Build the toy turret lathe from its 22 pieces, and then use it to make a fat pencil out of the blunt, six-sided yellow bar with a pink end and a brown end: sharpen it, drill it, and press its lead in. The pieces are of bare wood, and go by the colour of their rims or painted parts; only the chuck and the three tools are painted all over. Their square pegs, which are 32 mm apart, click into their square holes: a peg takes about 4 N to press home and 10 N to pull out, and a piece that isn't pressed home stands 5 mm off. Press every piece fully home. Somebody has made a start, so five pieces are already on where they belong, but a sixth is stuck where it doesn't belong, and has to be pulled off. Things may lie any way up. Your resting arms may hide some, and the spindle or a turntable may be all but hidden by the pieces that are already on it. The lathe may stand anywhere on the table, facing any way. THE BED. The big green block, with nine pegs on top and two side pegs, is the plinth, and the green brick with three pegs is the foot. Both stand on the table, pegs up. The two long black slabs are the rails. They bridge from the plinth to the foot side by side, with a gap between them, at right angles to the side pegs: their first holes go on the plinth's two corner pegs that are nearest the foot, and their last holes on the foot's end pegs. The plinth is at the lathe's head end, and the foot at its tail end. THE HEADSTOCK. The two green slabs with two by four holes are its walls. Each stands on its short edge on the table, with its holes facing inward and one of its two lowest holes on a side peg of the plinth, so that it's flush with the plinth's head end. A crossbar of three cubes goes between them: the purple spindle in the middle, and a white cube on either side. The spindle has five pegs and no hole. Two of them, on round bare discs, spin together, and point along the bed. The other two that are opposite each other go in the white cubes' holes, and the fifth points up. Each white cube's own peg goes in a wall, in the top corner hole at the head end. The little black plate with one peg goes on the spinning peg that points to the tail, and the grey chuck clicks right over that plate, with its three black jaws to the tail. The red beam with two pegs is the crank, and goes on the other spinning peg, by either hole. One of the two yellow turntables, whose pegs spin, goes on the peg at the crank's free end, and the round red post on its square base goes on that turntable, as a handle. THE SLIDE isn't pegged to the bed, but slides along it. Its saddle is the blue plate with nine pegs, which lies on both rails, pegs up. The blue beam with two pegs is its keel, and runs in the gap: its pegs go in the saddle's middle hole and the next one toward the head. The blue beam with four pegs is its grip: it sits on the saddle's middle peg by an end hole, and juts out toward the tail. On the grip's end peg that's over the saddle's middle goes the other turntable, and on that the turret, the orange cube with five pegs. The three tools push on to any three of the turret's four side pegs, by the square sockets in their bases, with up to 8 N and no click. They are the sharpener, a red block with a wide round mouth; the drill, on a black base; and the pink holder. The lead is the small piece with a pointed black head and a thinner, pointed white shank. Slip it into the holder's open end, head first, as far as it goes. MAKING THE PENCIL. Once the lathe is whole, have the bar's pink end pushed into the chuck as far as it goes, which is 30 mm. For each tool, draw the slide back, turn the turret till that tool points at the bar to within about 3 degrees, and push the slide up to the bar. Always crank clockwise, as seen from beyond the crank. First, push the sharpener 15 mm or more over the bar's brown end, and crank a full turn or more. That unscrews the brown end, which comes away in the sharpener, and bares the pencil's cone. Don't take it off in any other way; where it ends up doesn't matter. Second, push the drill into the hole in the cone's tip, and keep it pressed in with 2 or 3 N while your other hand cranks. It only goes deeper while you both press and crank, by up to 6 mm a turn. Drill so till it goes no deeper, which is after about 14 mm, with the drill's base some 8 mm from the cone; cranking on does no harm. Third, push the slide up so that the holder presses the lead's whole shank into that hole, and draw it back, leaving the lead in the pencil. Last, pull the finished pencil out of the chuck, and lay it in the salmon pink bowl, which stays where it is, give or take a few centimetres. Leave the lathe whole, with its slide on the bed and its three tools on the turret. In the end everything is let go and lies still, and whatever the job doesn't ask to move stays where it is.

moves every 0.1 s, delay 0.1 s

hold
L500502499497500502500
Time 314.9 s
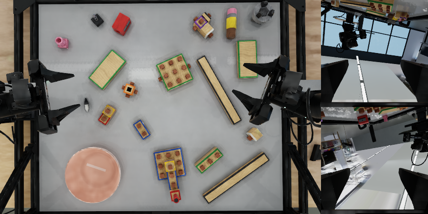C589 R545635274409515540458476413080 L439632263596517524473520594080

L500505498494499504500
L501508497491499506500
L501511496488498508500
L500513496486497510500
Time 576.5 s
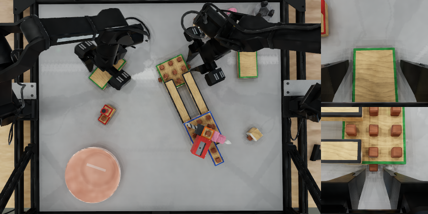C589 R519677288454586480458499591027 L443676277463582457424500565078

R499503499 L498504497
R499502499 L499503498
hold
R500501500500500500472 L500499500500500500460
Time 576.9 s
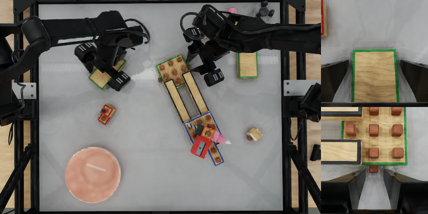C589 R518678288454586480458499591027 L442677277463583457424500565078

R501500500500500500472 L500499500500500500460
R500500500500500500484 L500500500500500500460
R500500500500500500487 L500500500500500500460
R500500500500500500487 L500500500500500500460
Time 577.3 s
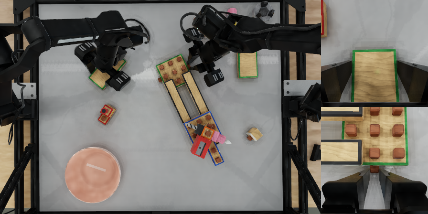C589 R518678288454586480458499591013 L442677277463583457424500565063

R500500500500500500487 L500500500500500500460
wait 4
L500488500
L500477500
L504468502503501497490
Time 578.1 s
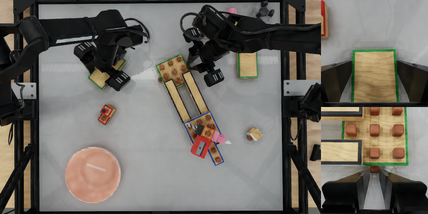C589 R518678288454586480458499591013 L443671277464583457424500565063

L508465503505503494490
L511476505507505492490
L513489505508505490490
L511497504508505491490
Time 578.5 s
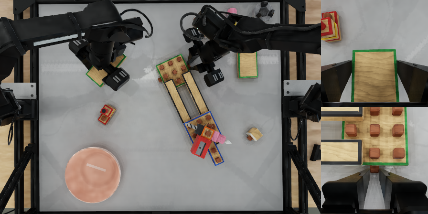C589 R518678288454586480458499591013 L446663278470589466428502569063

L512500503507505491490
L512503504508505491490
L513504504508505491490
L512505504507504491490
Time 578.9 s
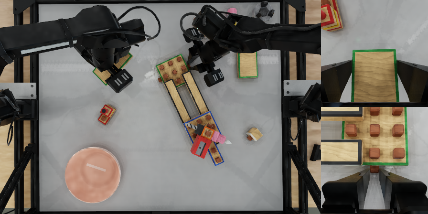C589 R518678288454586480458499591013 L452663280480596478433502574063

L513506503507504491490
L514507503507504491490
L509504502505503494490
L509504502505503494490
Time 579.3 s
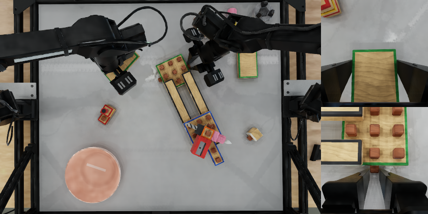C589 R518678288454586480458499591013 L457665280490599488437503577063

L511505502506504492490
L514506503507504491490
L510504502505503494490
L510504502505502493490
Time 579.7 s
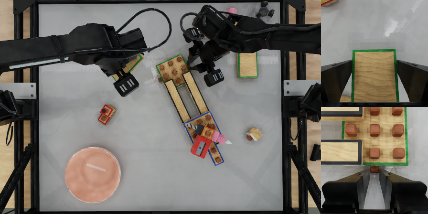C589 R518678288454586480458499591013 L461667281499600496441502580063

L513504501506503491490
L515504502507504490490
L510503501505503494490
L510502501505502494490
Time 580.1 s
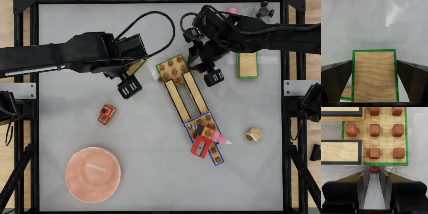C589 R518678288454586480458499591013 L466668282510599504445502583063

L512502501506502491490
L515503501507503489490
L515502500508504489490
L516501499508503489490
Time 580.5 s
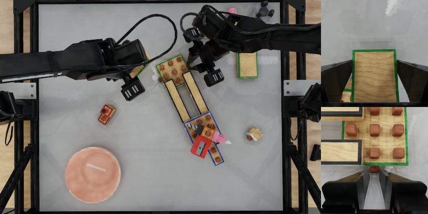C589 R518678288454586480458499591013 L471669282523597512448501585063

L515500499507503489490
L514499499507503489490
L514499498507503488490
L513499498506502489490
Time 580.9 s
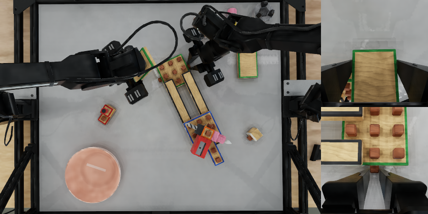C589 R518678288454586480458499591013 L476669281538590521452500587063

L512499498506502489490
L512498497507502489490
L511498497506502489490
L510499496506502489490
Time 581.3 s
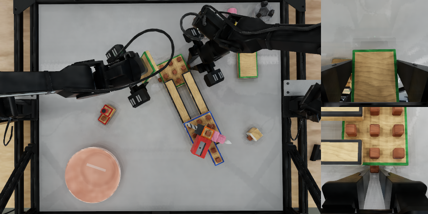C589 R518678288454586480458499591013 L481668279551581527454499589063

L508500497505501489490
L508501496505501490490
L505501497504501493490
L503502498503501494490
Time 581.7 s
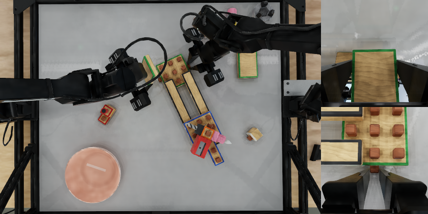C589 R518678288454586480458499591013 L484668278562572532456499590063

L502504498503501494490
L502505497503501494490
L502504497502500494490
L502503498502500495490
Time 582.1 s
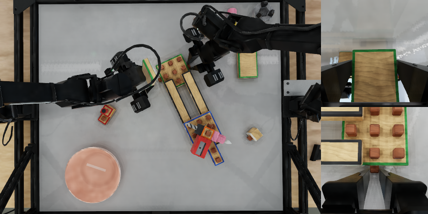C589 R518678288454586480458499591013 L485670277568565533457499590063

L501502499501500497490
L501502500501501498490
L503501501501500498490
L504501500501500498490
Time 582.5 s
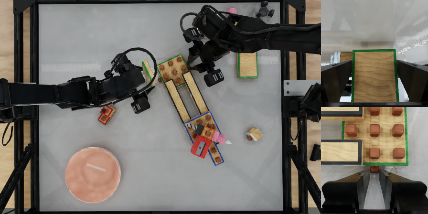C589 R518678288454586480458499591013 L486670277571562534457500590063

L505501501501500497490
L505500501501500497490
L505501501501500497490
L504501501501500497490
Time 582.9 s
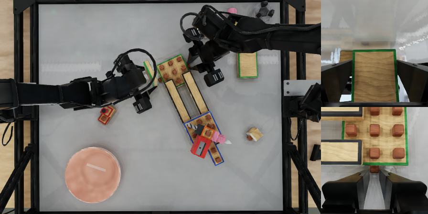C589 R518678288454586480458499591013 L487671277573559535457500590063

L505501501501500497490
L503500501
hold
hold
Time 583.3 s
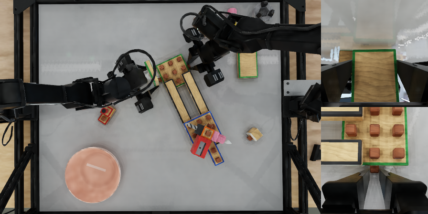C589 R518678288454586480458499591013 L489671277575556535457500590063

hold
L501502500501501501490
L501504501502501501490
L501504501
L502502501
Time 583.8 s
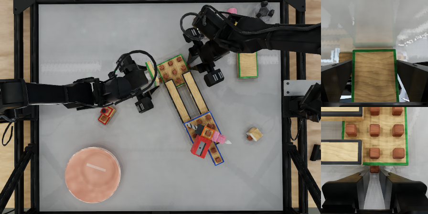C589 R518678288454586480458499591013 L489672278574557536458498591063

L502500501
L502499501
L502500501
L502500501
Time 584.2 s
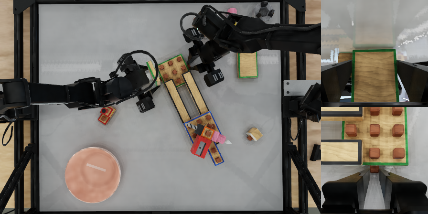C589 R518678288454586480458499591013 L490672278574557536458498591063

L503500501
L502500501
hold
hold
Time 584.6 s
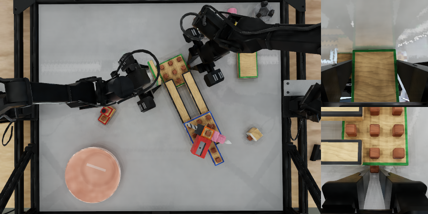C589 R518678288454586480458499591013 L490672278574557536457498590063

hold
L502499500
L504499501
L502500501
L503499502
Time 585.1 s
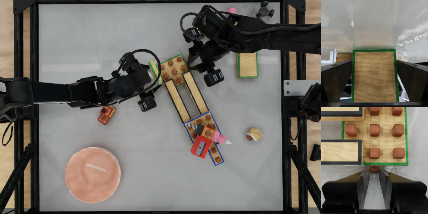C589 R518678288454586480458499591013 L491673279574557536458498591063

L504499502
L503499502
L504499502
L505498502
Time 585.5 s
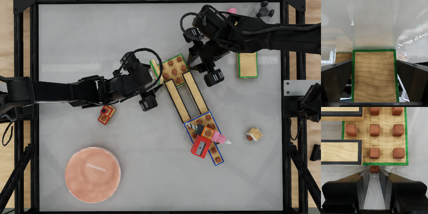C589 R518678288454586480458499591013 L492672279574557536458498591063

L503499502
L504498502501499499490
L505497502
L500500500500500500490
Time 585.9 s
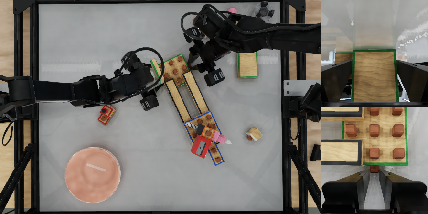C589 R519678288454587480458499591014 L493673280574557536457498590063

L500500500
hold
hold
hold
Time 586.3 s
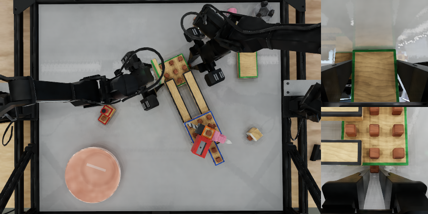C589 R519678288454587480458499591013 L493673280574557536457498590063

R501501500500500500515 L500500500500500500515
R503502502500501499515 L500501500500500501515
R502496501500501499513 L498500499500500501513
R501488500 L496499498
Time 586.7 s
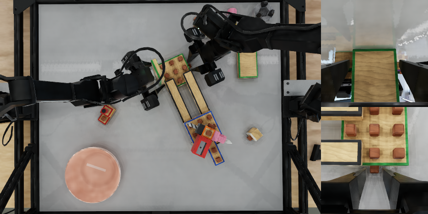C589 R520678288455587480459499591027 L493672280573557536457498590077

R500485500 L495497498
R500485500 L495497498
R500490500 L496498499
R500490503502496499500 L495498498
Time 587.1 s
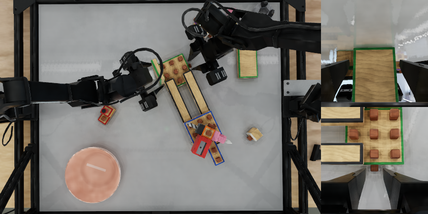C589 R520672288455587480459499591027 L492671279574557536457498590077

R499488506505493498500 L494497498
R499486507506491498500 L494496497
R501493506505490498507 L494492498
R500496508506488498507 L494488497501500499500
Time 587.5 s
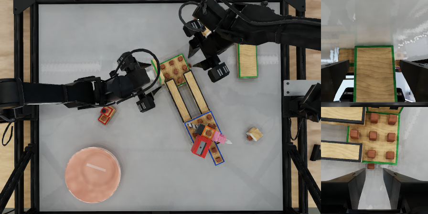C589 R519668291459589481449495586029 L490669278574557536458497590077

R500499509506488498500 L495488498
R500499509506488498507 L494489497
R501499509506487497507 L494487497500500499500
R500499508506488497505 L494489497
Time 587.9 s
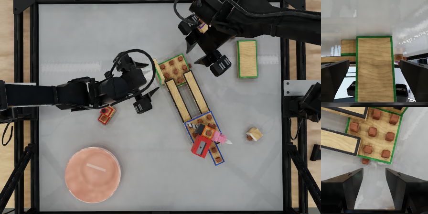C589 R519668294465592481434490575039 L488664277575556537458497591077

R501499507505489498508 L496488499500500499500
R501500507504489498507 L498487499500500498500
R502500508504488498500 L498485499
R501500506503491499500 L498490499
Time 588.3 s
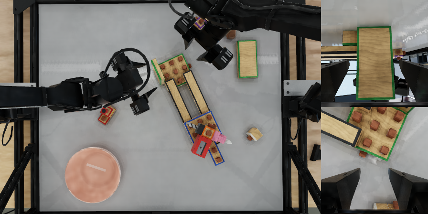C589 R520668298471594482422488561046 L486658276576554537458498591077

R501499505503492499500 L498490500501500499500
R502500506503491498500 L499488500
R502499508504488497500 L498486499500500498500
R502500506503491498500 L498490499
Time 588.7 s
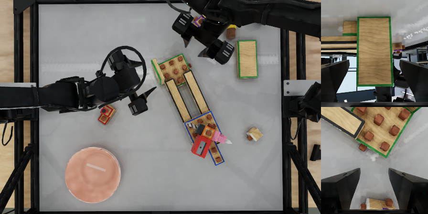C589 R520668300475595482415488551046 L486654276577552537458498591077

R503500507503489498500 L500490501501500499500
R504500510504484497500 L502489501501500499500
R504499512505480496500 L503485502501500498500
R506500512505480496500 L503485503500500497500
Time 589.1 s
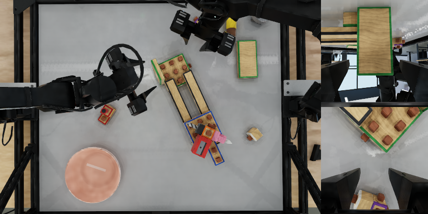C589 R522668303482597482406489531046 L487649276578550537458499591077

R506499512504481497500 L502491502
R506499512503481497500 L500498500
R506499512502480496500
R507499512502480496500
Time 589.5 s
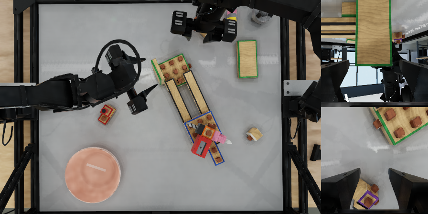C589 R524667308491598482401491505046 L487647277579549537458499591077

R507498511502480496500
R508499511501480496500
R504499507500488498500
R504499506500489498500
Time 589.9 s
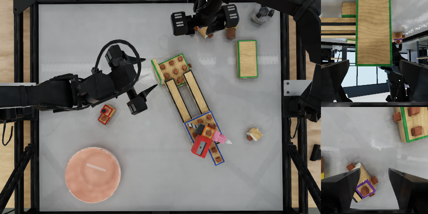C589 R526667313500598481402496479046 L487647277579549537458499591077

R505499506500487498500
R505499507500487498500
R505499506499488498500
R505500506499489498500
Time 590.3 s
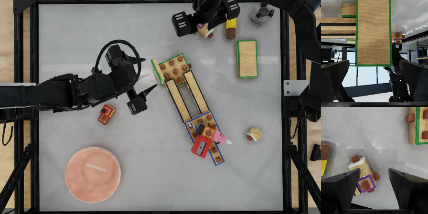C589 R528667315504598481406497465046 L487647277579549537458499591077

R504499506500489499500
R503499505500491499500
R503499504499492499500
R504500504499492499500
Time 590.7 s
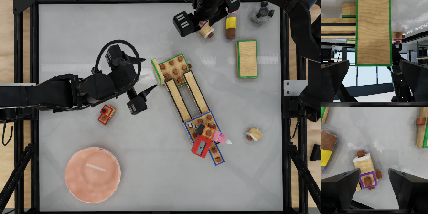C589 R529666317508598481413498451046 L487647277579549537458499591077

R504500504499492499500
R503500504499493498500
R503499504499493499500
R502500502499495499500
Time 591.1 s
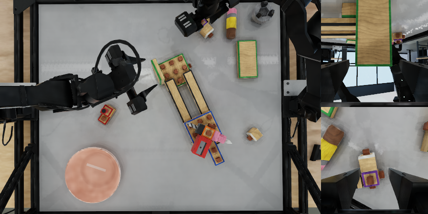C589 R530666318512597480417499444046 L487647277579549537458499591077

R502502502499496500500
R502503501500496499500
R502503501500496499500
R502504501499495499500
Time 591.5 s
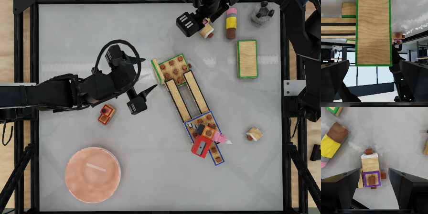C589 R531667319514597481421499439046 L487647277579549537458499591077

R502504502499496500500
R502504502499496500500
R503504502499496500500
R502503501500497500500
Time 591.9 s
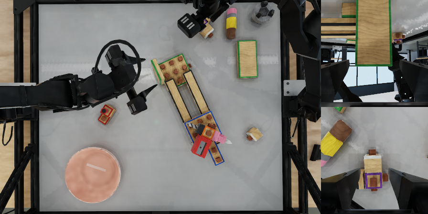C589 R532669320515597480424498435046 L487647277579549537458499591077

hold
hold
hold
hold
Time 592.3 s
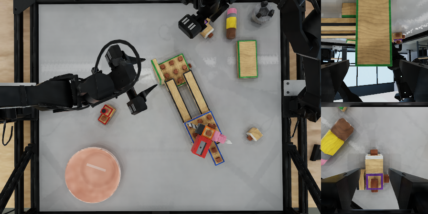C589 R532669320515597480425498434046 L487647277579549537458499591077

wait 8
R500503500500499500500 L503502501
R501506498499497499500 L505503502
R501506499 L506503502
R501505499 L505503502
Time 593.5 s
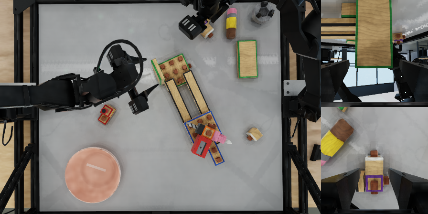C589 R532671319516597480427498432046 L488648278579549537458499591077

R501505500 L505502502
R501505500 L505502502
R501504500 L505502502
R500503500 L504502502
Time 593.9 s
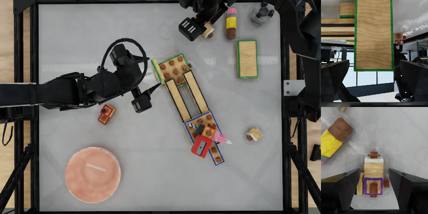C589 R533672319516597480427498432046 L490649279579549537458499591077

R501504499 L504501502
L503501501
R500502500 L503501501
R500502501 L503501501
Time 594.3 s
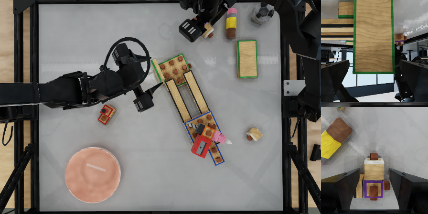C589 R533674319516597480427498432046 L491650279579549537458499591077

R501503500 L504502502
R501503500 L504502502
R501504499 L505502502
R500503499 L504501502
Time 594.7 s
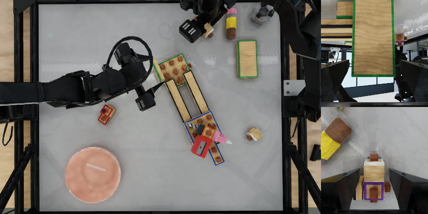C589 R533675319516597480427498432046 L493651280579549537457499590077

R500503500 L504501501
L502501501
hold
R500500500500500500460 L501500500500500500460
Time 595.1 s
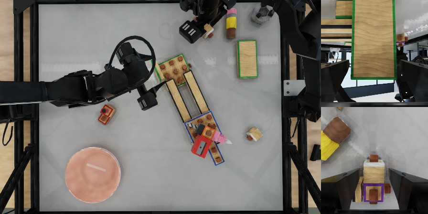C589 R533676318516597480427498432046 L494651280579549537458499591077

R500500500500500500460 L501500500500500500460
R500500500500500500466 L500500500500500500460
R500500500500500500469 L500500500500500500460
R500500500500500500469 L500500500500500500460
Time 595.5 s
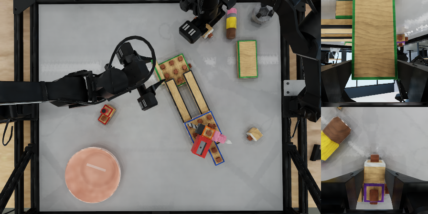C589 R533676318516597480427498432031 L494651280579549537458499591063

R500500500500500500469 L500500500500500500460
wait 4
R500488500
R500476500
R495478496502508501490
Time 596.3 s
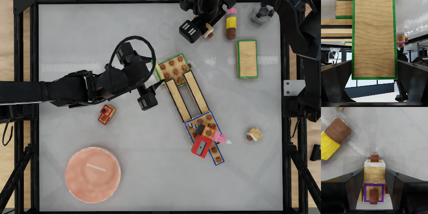C589 R533671318516597480427498432031 L494651280579549537458499591063

R490486493504515501490
R488493491504518500490
R489493491503518500490
R493496494502512500490
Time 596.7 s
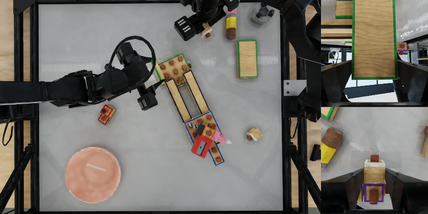C589 R529667315512598482414502449031 L494651280579549537458499591063

R492496495502512501490
R491496493502515501490
R493496494502512501490
R493496494502513501490
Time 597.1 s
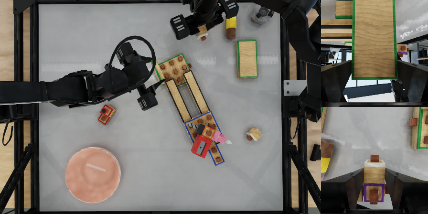C589 R527665313509598484406503466031 L494651280579549537458499591063

R491495493502515501490
R492496494501513501490
R492496494501512501490
R491495493501514502490
